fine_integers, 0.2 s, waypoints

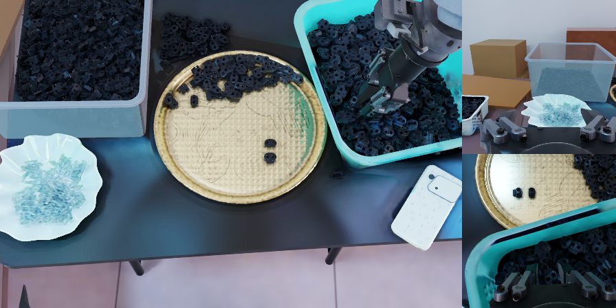R 547 -407 84, 8 28 -96, 94 -34 -2, 29. L 416 194 144, 95 -18 -25, -18 -98 2, 90. Camera 165 -58 915, 40 -13 -90, -31 -95 0
54674,-40700,8429,-24031,-16812,-3368,2913,41638,19441,14418,23823,-2036,18325,8980

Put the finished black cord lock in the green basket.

54674,-40700,11429,-24107,-16875,-3469,3040,41638,19441,14419,23823,-2036,18326,8980
